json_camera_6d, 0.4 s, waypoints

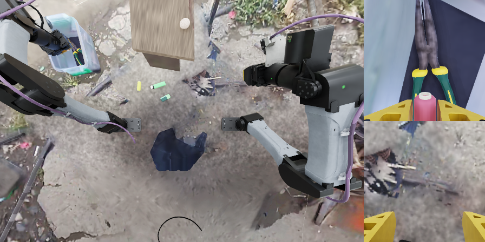R 256 -175 473, -10 -44 89, 97 -25 -2, 52. L -531 -338 633, -14 -25 96, 85 -52 -1, 15. Camera 725, 0 4 -100
{"right": {"position": [0.256, -0.175, 0.473], "rotation": [-0.233, -0.861, -0.452, 0.968, -0.251, -0.020], "gripper": 0.052}, "left": {"position": [-0.531, -0.338, 0.633], "rotation": [-0.501, -0.817, -0.284, 0.854, -0.520, -0.010], "gripper": 0.015}}

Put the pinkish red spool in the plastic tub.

{"right": {"position": [0.256, -0.174, 0.473], "rotation": [-0.233, -0.861, -0.452, 0.968, -0.251, -0.020], "gripper": 0.053}, "left": {"position": [-0.533, -0.344, 0.675], "rotation": [-0.496, -0.811, -0.310, 0.855, -0.519, -0.011], "gripper": 0.000}}
